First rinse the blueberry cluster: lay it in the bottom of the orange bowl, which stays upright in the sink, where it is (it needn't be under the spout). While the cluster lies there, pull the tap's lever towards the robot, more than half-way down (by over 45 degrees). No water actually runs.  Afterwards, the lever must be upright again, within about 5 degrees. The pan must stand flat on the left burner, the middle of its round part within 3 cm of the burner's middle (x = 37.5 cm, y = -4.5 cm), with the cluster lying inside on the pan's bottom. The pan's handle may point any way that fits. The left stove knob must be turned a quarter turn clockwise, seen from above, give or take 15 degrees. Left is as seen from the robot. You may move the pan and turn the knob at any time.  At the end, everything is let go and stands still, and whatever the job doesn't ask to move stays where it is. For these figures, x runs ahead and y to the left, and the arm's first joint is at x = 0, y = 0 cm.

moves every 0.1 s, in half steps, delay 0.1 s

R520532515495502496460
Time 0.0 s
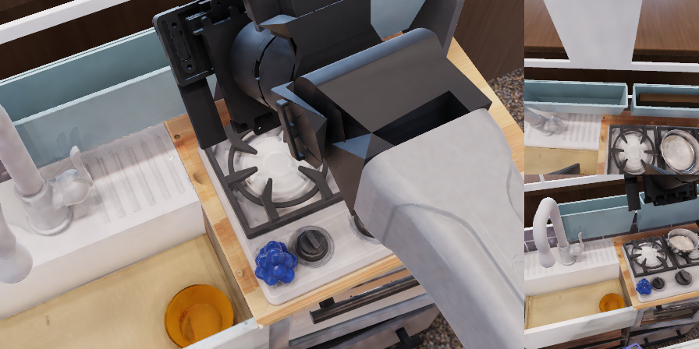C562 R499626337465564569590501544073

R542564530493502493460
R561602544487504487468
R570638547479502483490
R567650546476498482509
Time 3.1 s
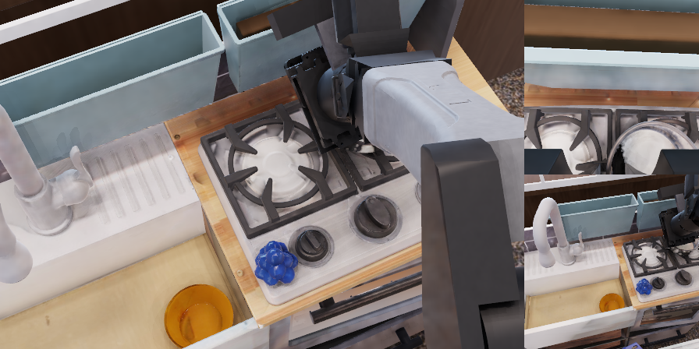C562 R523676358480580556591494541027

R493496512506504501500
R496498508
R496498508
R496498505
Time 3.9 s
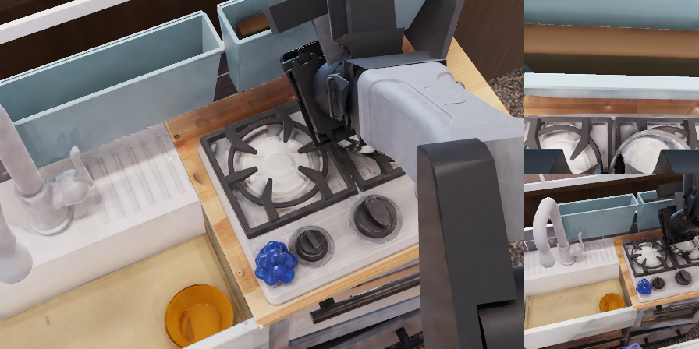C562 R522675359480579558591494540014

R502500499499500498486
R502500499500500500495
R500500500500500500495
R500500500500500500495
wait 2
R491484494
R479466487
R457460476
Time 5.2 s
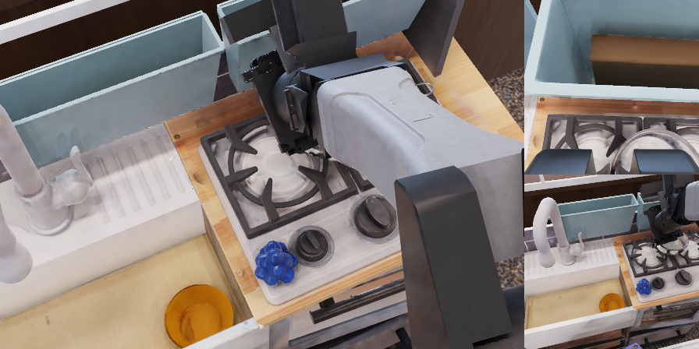C562 R506673352479580556590494544005

R433496458503508501495
R458504473503510501495
R473504489507510503495
R488500503509508503495
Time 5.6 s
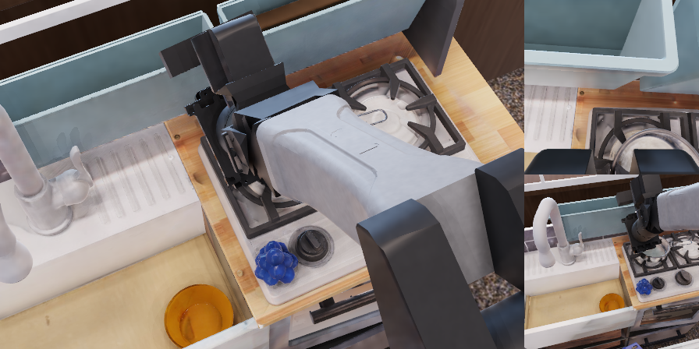C562 R498676345480581555590493543005

R495498511509506503495
R500498507506504501495
R501496504
R501496504
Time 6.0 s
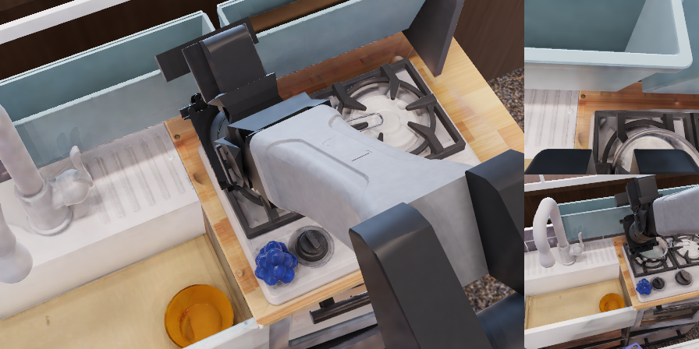C562 R498676346481580557591493541005

R499496503
R499496503
R499496503
R499496503
R499496503
R498496501
R498496501
R498496501
R498496501
R498496501
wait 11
R500498500501500502521
R501496502501500502521
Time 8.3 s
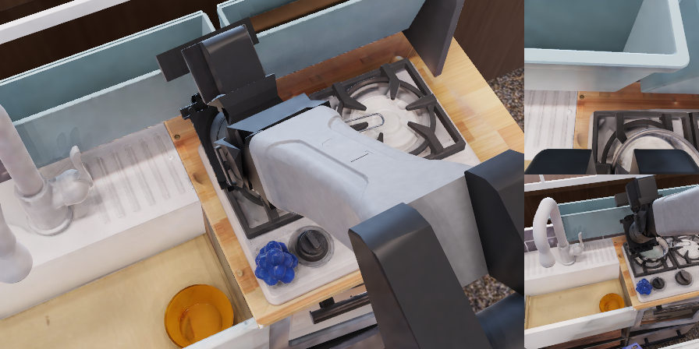C562 R498676346481579558591493540006

R503470491500498500520
R506446477497496499500
R513442462494480494500
R516448453489464491500
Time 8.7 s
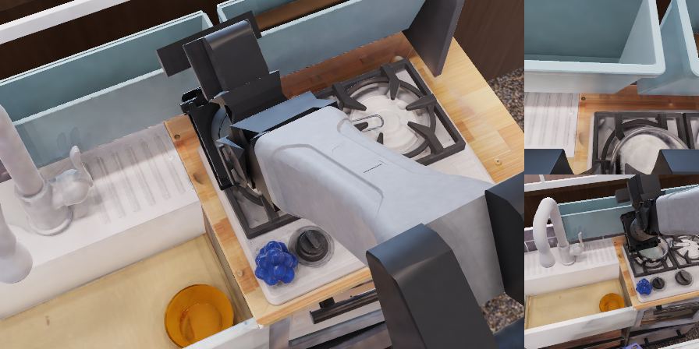C562 R498668344479577560590492543026

R521474445484440484526
R527500436478424478526
R532514433476414475516
R532516430473410475500
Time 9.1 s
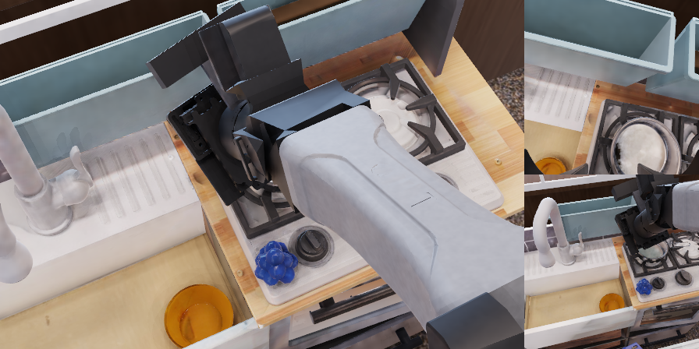C562 R502665339470582549575488565054

R528510431474406476500
R525504433478404478500
R526502434479402480500
R528506431477402480500
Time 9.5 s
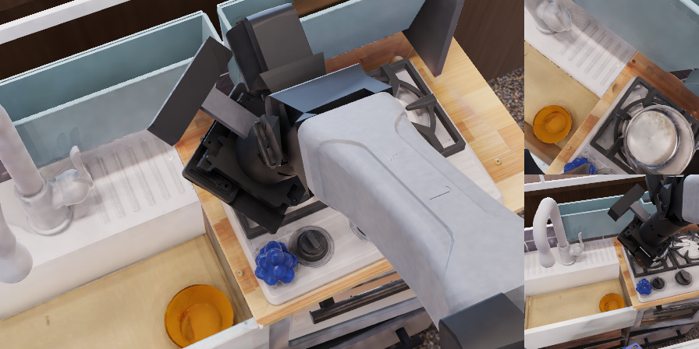C562 R506666330464590524534489594053

R531506431475406481500
R530508434475410481500
R527512443477426484500
R523512451479440487500
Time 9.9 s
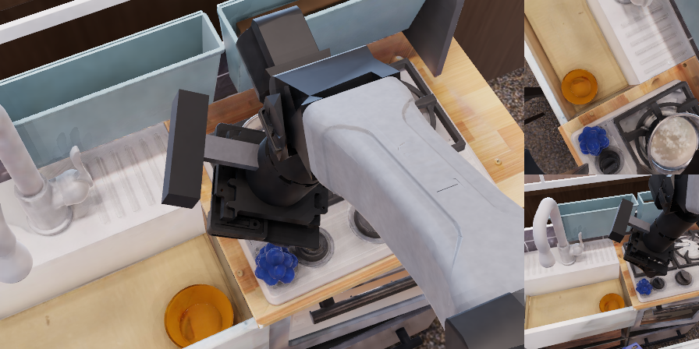C562 R510666323467594506498493600053

R514510467483462492500
R507506481486476497500
R502506489489488498500
R500504493490492499500
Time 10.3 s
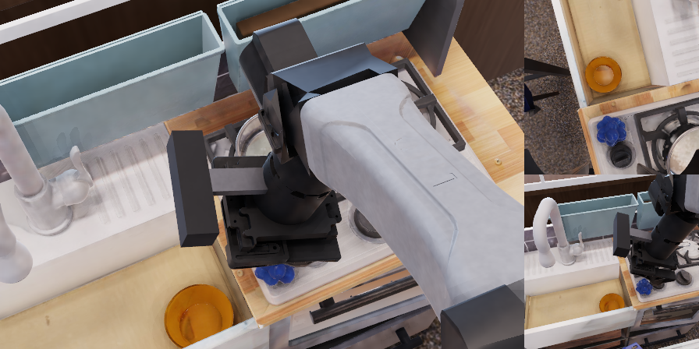C562 R512666320470595497483497598053

R500504493491496501500
R499504496491496501500
R499504496493498500500
R501502497
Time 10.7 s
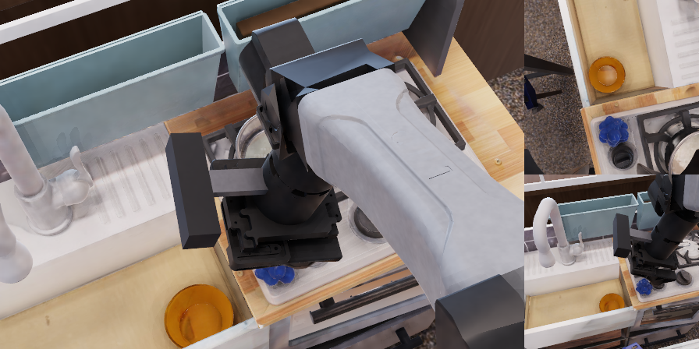C562 R512667319470595494481500598053

hold
hold
hold
hold
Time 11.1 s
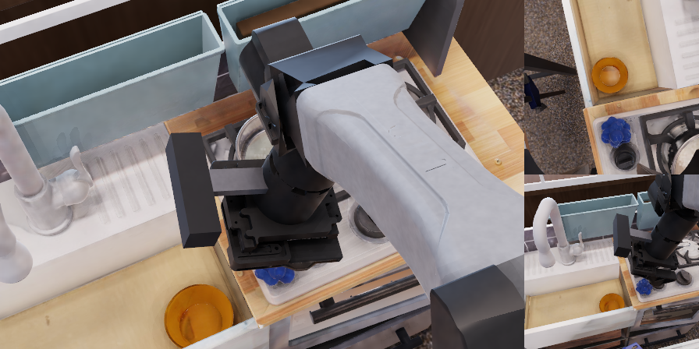C562 R512667319470595493480501598053

hold
R492518503
R483534504
R477548506
R477558501
R481558496
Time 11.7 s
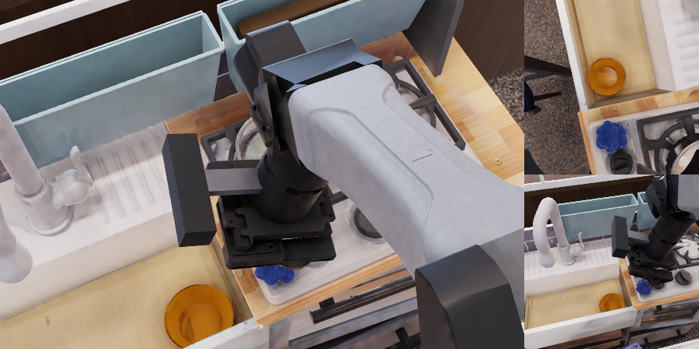C562 R510671320470595492480502598053

R486552497
R490538499
R493528500
R493520497
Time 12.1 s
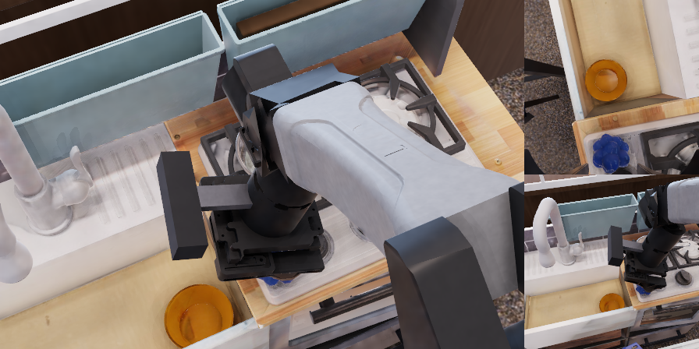C562 R508677320470595493480501598053

R497516495
R499514491
R499514488
R501514487
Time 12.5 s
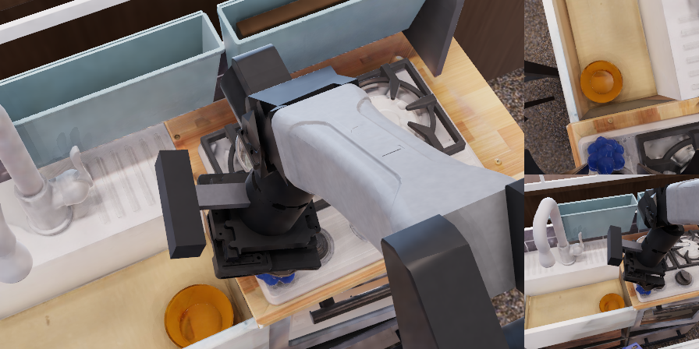C562 R508677321469595494481500598053

R501514487
R502512489497500499495
R499506496499500498495
R500502500500500500490
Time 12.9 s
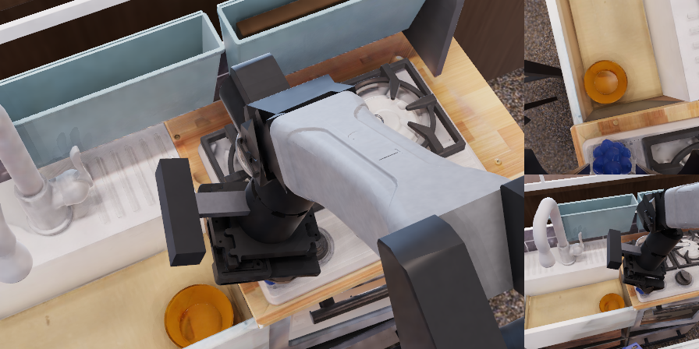C562 R508679319470595493481501598045

R498502501500500500490
R501500502500500500495
R501500502500500500490
R502500499500500500495
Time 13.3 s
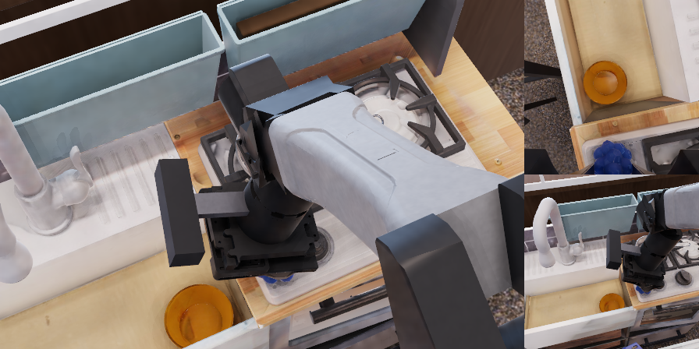C562 R508679319470595493481501598040

R502500499500500500495
R496480498502504499495
R489460495502510499505
R482456491503528498500
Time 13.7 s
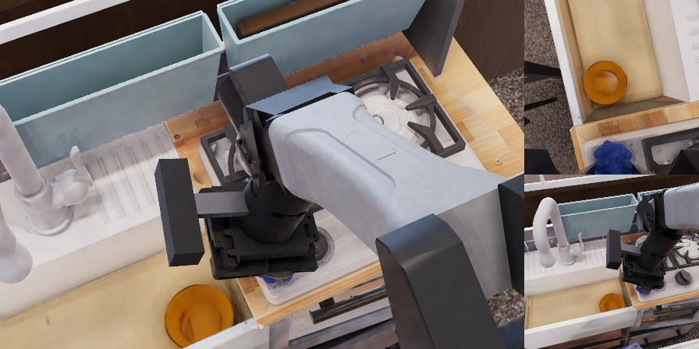C562 R507679319470595492482502598039

R476450490508546497500
R473458492512566497500
R474472493515582497500
R476488492514592496500
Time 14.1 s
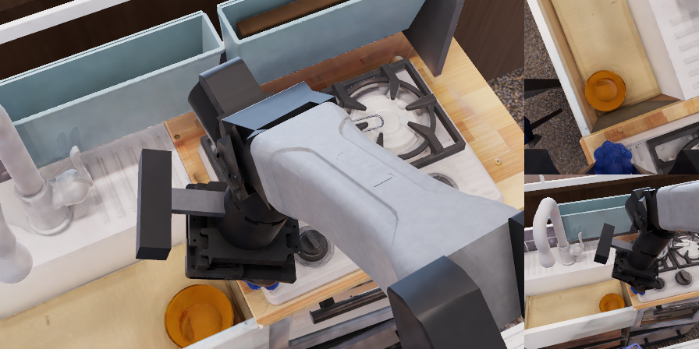C562 R503674316471596502505500600039

R478496488512598497500
R477496491514600496500
R474492493518602498500
R473490496518602498500
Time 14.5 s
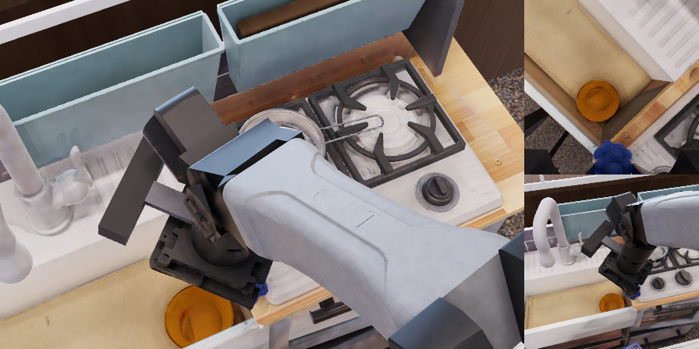C562 R499676311480597515546495589039

R475490495518604498500
R475496495518600498500
R475504495518598498500
R468528502513578498500
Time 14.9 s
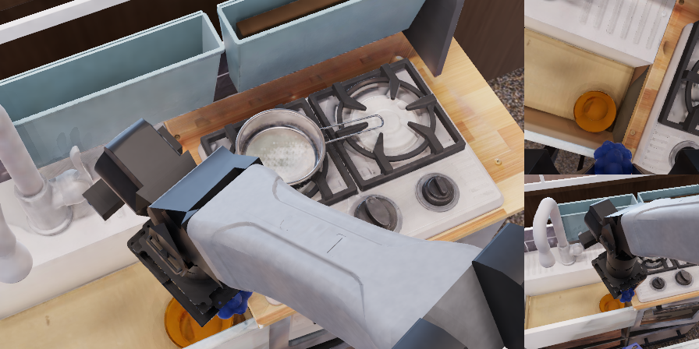C562 R494677308494596527580488559039

R462544511513562501500
R455562523512542504500
R451572528513526505500
R458570531513514508500
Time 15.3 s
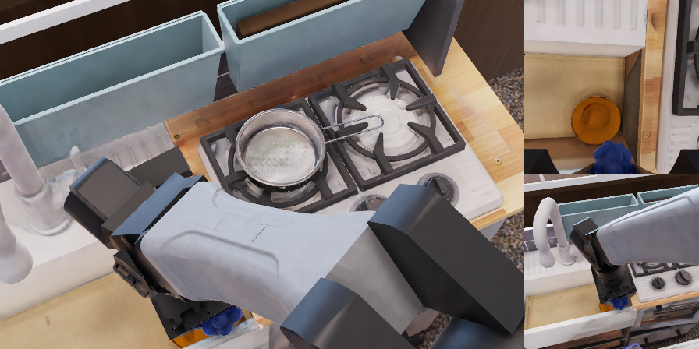C562 R491686308505595531590482539039

R462574526508508509500
R476566514504506507500
R480546513504502507500
R480530516508502509500
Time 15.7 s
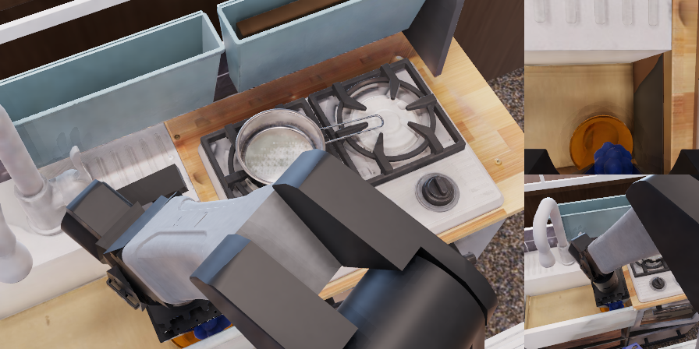C562 R488698309506595531592483536039

R483526514507500507500
R489522509503500505500
R493516507
R494508506
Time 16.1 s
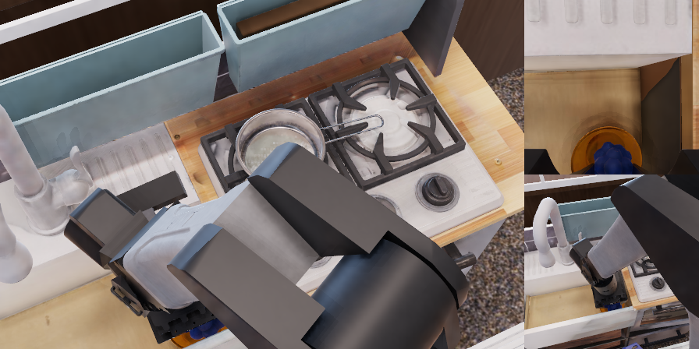C562 R487702311504594533592484535039

R493502504
R497500502
hold
hold
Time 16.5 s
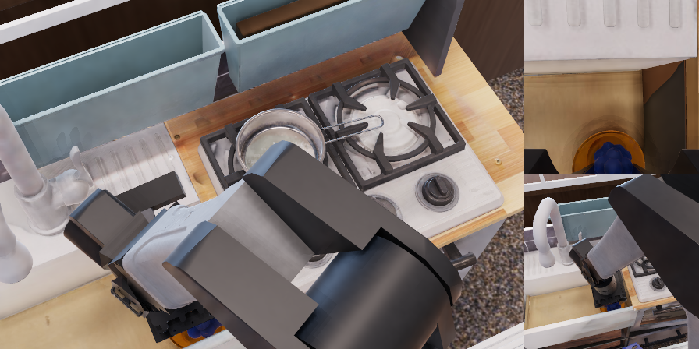C562 R486702311503594534592485535039

hold
R500500500500500500514
R500500500500500500508
R497478499503500501505
R496456498504500502495
R486428497514498507500
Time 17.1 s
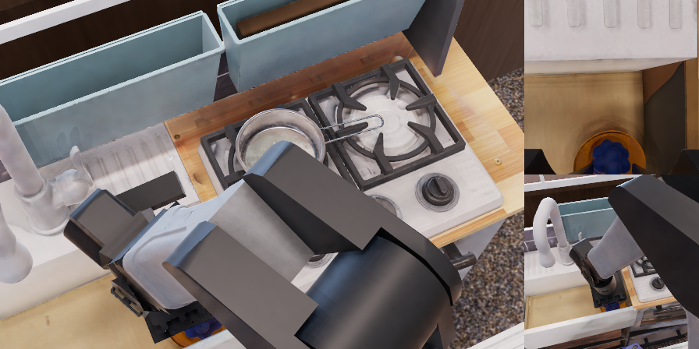C562 R487702311503594533592485535046

R474402498526494514500
R463396513543490524495
R463406527552488530495
R464420546561488536493
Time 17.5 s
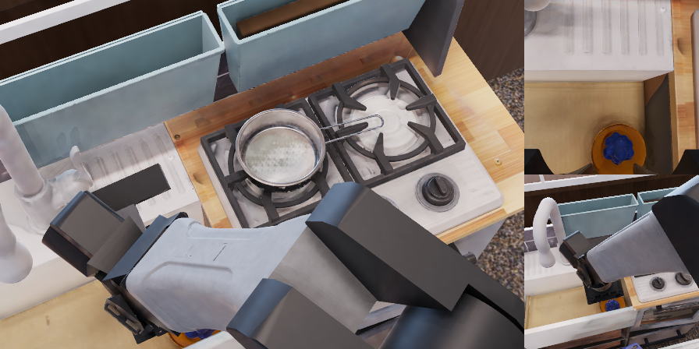C562 R481689310490588547592490539037

R458424562566484540493
R446418575570482547493
R435406582573480552500
R425396586575480554500
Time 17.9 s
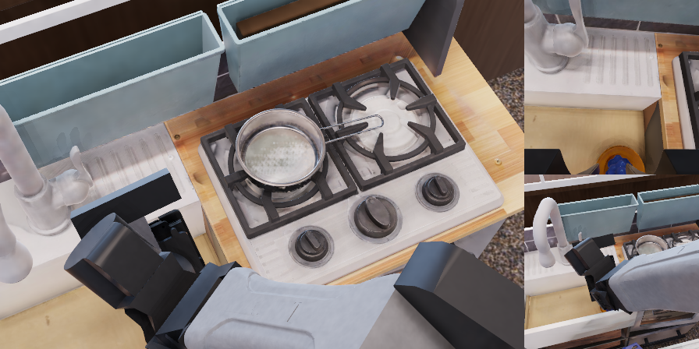C562 R478683316471569566589495545033

R423386586575480554500
R419378591566486547500
R416382590555488538500
R422400584541492528500
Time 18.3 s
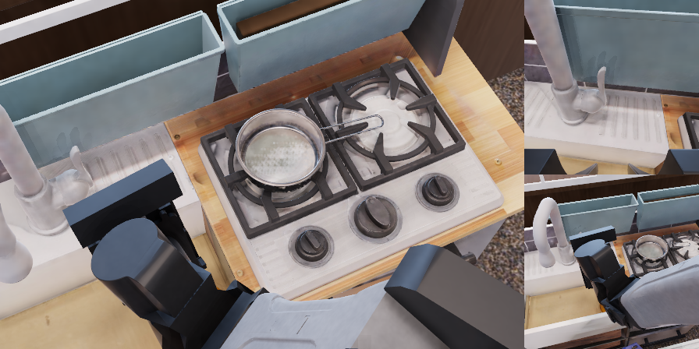C562 R467672329453538580586499551033

R424408580531494520500
R434430571523496516500
R451456560514498510500
R469480543508498504500
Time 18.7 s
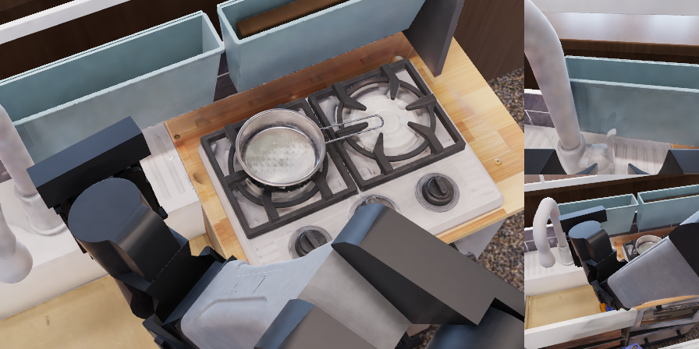C562 R458664338450527582585501552033

R480490531
R486486522
R487478516507500503500
R488476515507500503500
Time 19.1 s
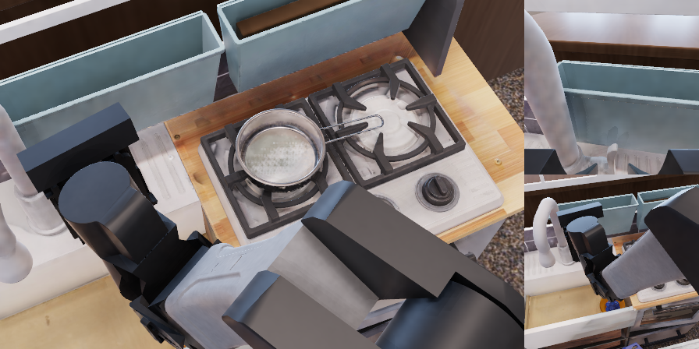C562 R457666340450528582585500553033

R490476514505500504500
R489476512505500504500
R492478513505500504500
R492482510505500504495
R497490507504500502495
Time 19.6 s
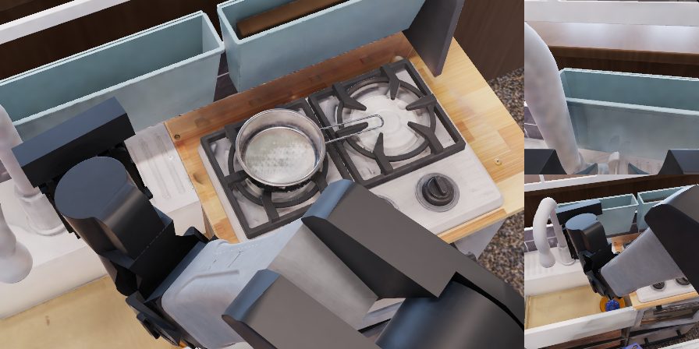C562 R456664342449526582585500553027

R499496503503500501493
R498498501500500500493
R500500500500500500495
R500502500500500500494
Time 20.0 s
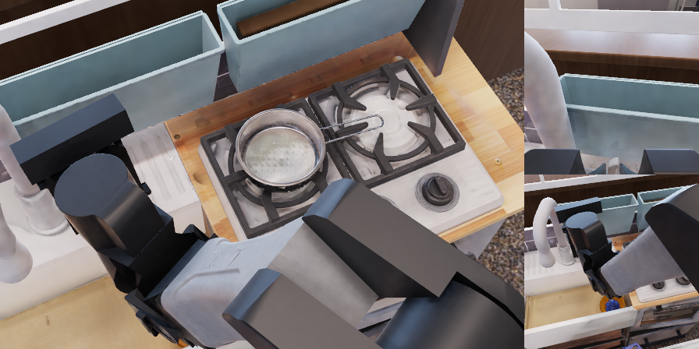C562 R455663342449525582585500553016

R500502500500500500493
R500502500500500500495
R502502499499500498495
R502504499499500498495
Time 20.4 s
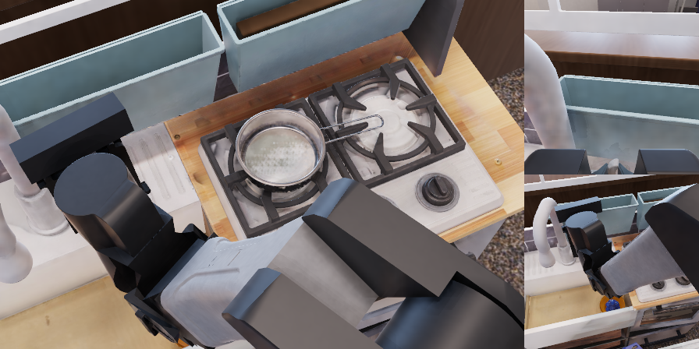C562 R455663342449525582585500553010

R502502499499500498495
R502502499499500498507
R504502492
R507502486500500500500
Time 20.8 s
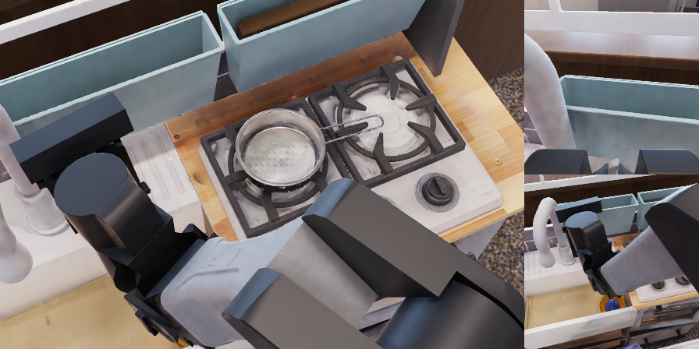C562 R455663342449525582585500553010

R514506471503500501500
R520510458
R527518451504500502500
R529526447
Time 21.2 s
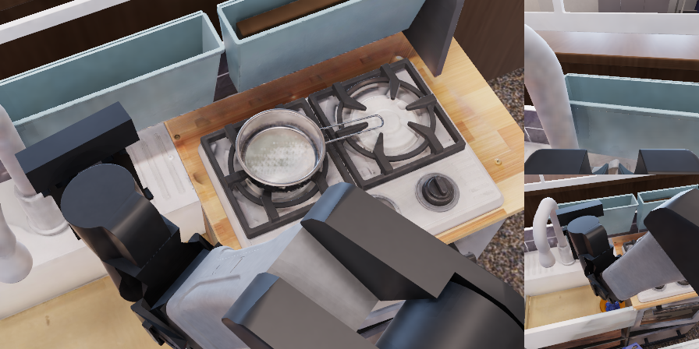C562 R457663339448522583585501553009

R526530453503500501500
R523532458
R518528469
R514522478
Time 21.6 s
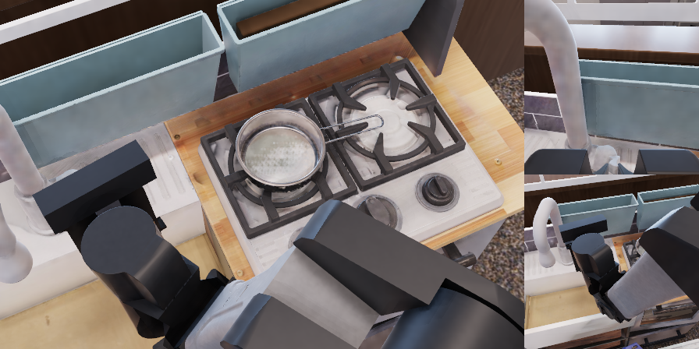C562 R459666334448519583585501553009

R512518485
R510516486
R511516488
R511516488
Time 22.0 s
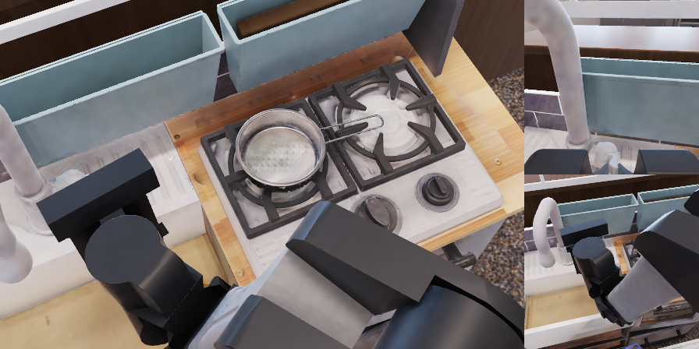C562 R459666334448519583585501553009

R508512490
R507506496
R502494506
R497488514496502498500
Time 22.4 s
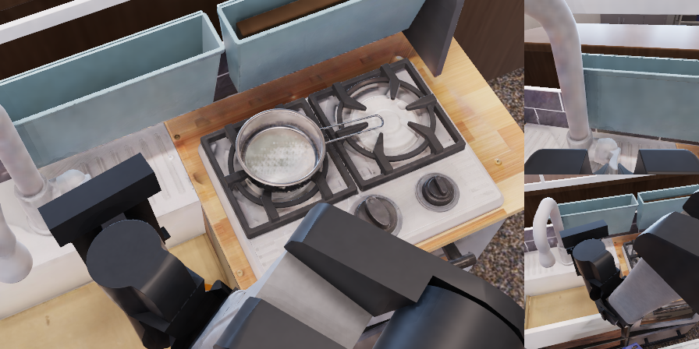C562 R459667333447519583584500554009

R493482522495502496500
R486476529495500496500
R484476537494500494500
R484482537492500496500
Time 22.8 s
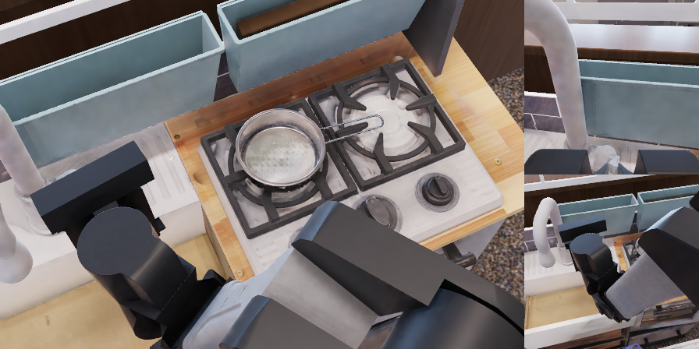C562 R458664336449520584585500552009

R486490533491498494500
R487494531494498494500
R489496527495498496500
R488500525
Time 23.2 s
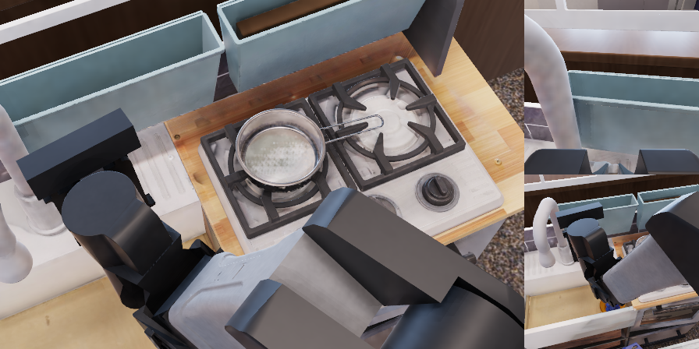C562 R456663340449523583585501553010

R492500520
R495500513
R497500509
R498502508
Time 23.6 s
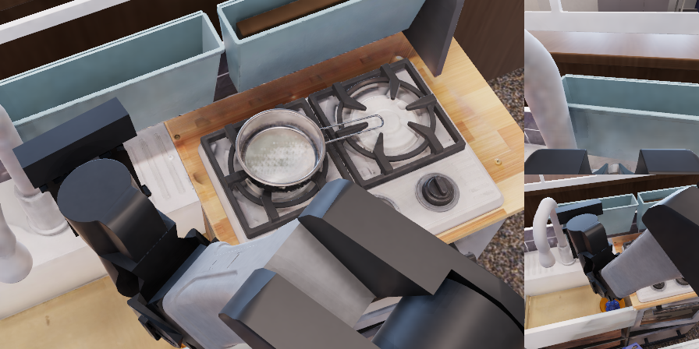C562 R455663342449523583585501553010

R498500508
R498500508
R498500508
R499502506
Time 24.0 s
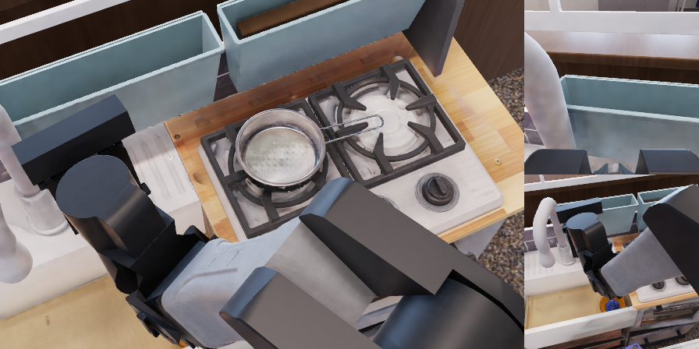C562 R455663342448524582585501553010

hold
hold
hold
hold
R500500500499500498517
